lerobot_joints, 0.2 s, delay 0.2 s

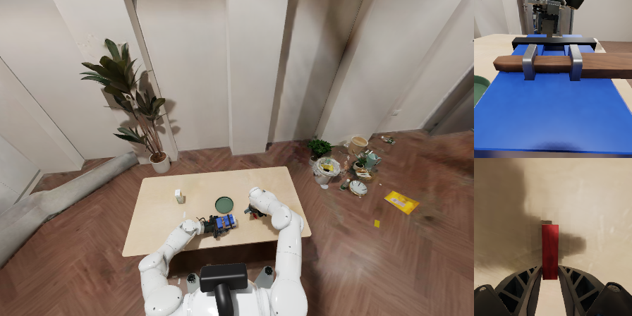R joints 4 -72 -54 -55 -55 -45 -4, 555 -181 36, 12 3 -99, -42 91 -2, 15. L joints 46 -60 -16 -53 -45 -17 -46, 479 8 21, 19 -91 -36, -98 -21 0, 65. Camera -78 -30 1257, 68 -5 -73, -7 -100 0
{"right_j1.pos": 4.0, "right_j2.pos": -72.3, "right_j3.pos": -54.2, "right_j4.pos": -54.6, "right_j5.pos": -55.0, "right_j6.pos": -45.3, "right_j7.pos": -3.8, "right_grip.pos": 19, "left_j1.pos": 46.2, "left_j2.pos": -59.5, "left_j3.pos": -15.7, "left_j4.pos": -53.1, "left_j5.pos": -44.8, "left_j6.pos": -17.4, "left_j7.pos": -46.3, "left_grip.pos": 82}

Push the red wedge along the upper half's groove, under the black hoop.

{"right_j1.pos": 8.6, "right_j2.pos": -71.5, "right_j3.pos": -51.9, "right_j4.pos": -64.5, "right_j5.pos": -26.6, "right_j6.pos": -39.2, "right_j7.pos": 24.0, "right_grip.pos": 0, "left_j1.pos": 46.2, "left_j2.pos": -59.5, "left_j3.pos": -15.7, "left_j4.pos": -53.1, "left_j5.pos": -44.8, "left_j6.pos": -17.4, "left_j7.pos": -46.3, "left_grip.pos": 29}
